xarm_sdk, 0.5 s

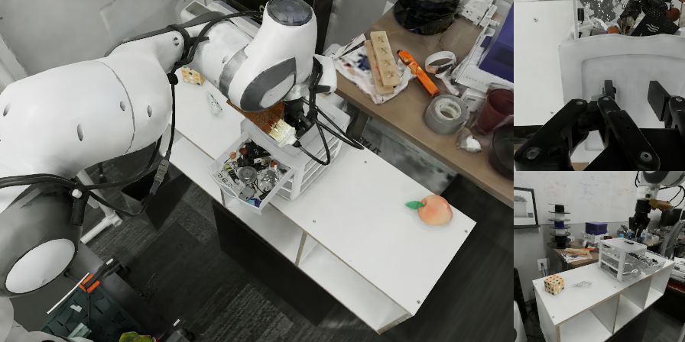R 647 -19 529, 6 1 -100, 3 100 2, 40. Camera 215 -326 1333, 35 31 -89, 67 -75 0
arm.set_servo_cartesian([647.1, -19.2, 529.3, 179.1, 3.4, 178.5])
arm.set_gripper_position(383)

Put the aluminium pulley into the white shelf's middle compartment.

arm.set_servo_cartesian([560.8, -0.7, 507.7, 179.8, 10.7, 178.9])
